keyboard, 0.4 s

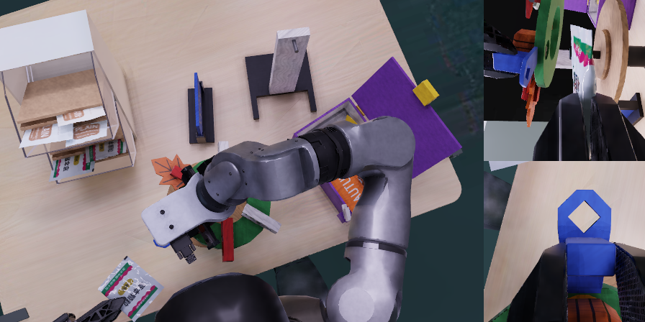R -89 767 62, -53 79 -31, -54 -3 84, 18. L -170 822 -42, 81 6 59, -1 100 -8, 2. Camera 968, 0 98 20, 100 0 0

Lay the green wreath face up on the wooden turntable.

R> a8 f12 s9 i2 q4 l6 x14 L> x2
